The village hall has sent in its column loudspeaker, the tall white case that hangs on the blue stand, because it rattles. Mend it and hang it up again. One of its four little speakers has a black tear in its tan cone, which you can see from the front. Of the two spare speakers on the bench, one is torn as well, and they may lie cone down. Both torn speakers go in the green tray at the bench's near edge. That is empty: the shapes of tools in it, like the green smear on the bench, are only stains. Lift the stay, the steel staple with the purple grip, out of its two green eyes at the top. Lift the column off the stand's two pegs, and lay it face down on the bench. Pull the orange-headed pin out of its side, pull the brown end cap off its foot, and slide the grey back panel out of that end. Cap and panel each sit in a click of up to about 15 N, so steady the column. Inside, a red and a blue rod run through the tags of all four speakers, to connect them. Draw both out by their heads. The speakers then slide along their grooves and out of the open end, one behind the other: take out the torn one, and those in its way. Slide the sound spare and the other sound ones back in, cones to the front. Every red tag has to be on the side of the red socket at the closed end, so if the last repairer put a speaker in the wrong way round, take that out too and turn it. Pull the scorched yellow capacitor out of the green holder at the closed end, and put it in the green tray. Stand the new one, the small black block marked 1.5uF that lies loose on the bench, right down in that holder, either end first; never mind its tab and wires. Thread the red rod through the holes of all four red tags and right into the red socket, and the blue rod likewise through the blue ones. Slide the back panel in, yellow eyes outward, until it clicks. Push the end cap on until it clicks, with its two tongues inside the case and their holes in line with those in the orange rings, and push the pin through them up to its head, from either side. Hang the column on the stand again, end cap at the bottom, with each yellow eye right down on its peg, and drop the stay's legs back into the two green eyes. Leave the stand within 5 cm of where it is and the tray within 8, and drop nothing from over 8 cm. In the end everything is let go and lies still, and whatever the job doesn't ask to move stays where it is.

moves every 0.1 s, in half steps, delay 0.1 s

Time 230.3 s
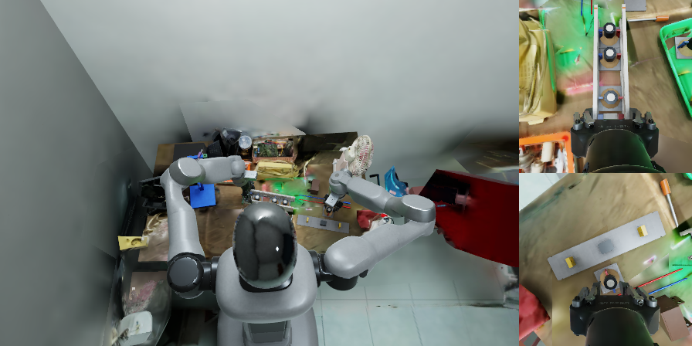C561 R583872404500600500418500558036e630749345 L488873425526596495478501402065e426735382

R498502499500498500464
R498502499498500501473
R499502498498500501473
R498502499500500500473
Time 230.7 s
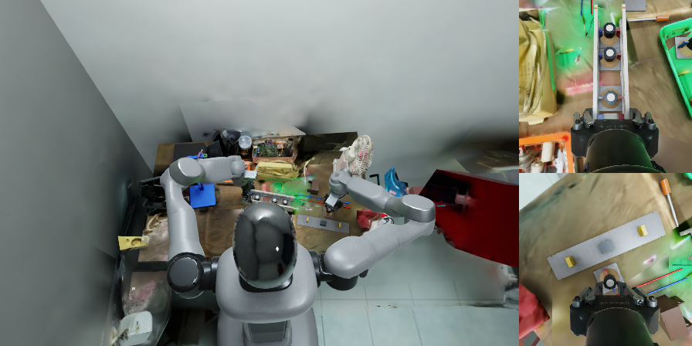C561 R583872405500600500418500557028e630749345 L488873425526596495478501402065e426735382

hold
hold
hold
hold
